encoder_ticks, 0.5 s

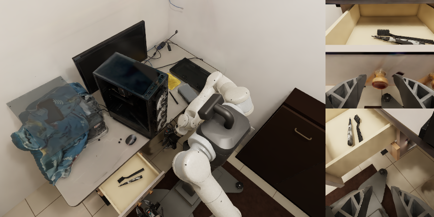R joints -35 -50 -15 -124 86 23 -40, 235 69 5, 24 57 -78, 77 -60 -20, 29. L joints 150 -83 -127 -98 -20 -13 -38, 128 411 -61, 84 -7 -54, -8 -100 0, 42. Camera -70 463 1194, 35 -43 -83, -77 -64 1
1652,1482,1876,633,3027,2305,1592,29,3759,1098,604,932,1826,1896,1612,42

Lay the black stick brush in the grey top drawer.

1860,1782,1677,475,3123,2117,1625,31,3759,1098,604,932,1826,1896,1612,42
